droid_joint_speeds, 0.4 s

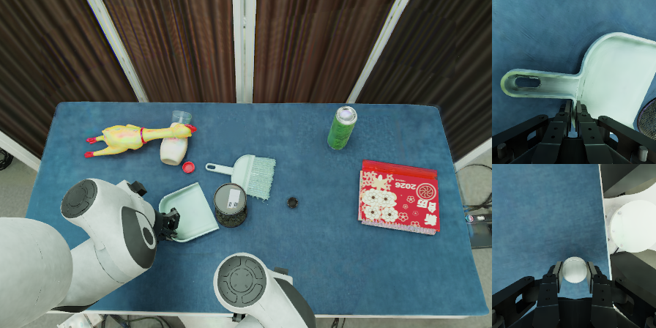R joints 15 0 28 -166 1 166 96, 249 -16 47, 0 0 -100, -99 14 0, 29. L joints 12 9 -23 -158 -43 166 -54, 370 174 29, 1 -23 -97, 64 -75 19, 5. Camera 221 -31 873, 38 3 -93, 4 -100 -1

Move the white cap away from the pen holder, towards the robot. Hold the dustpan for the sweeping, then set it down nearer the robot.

[0.01, 0.17, -0.10, 0.01, -0.40, 0.14, 0.30, 1.00, 0.00, 0.00, 0.00, 0.00, 0.00, 0.00, 0.00, 1.00]
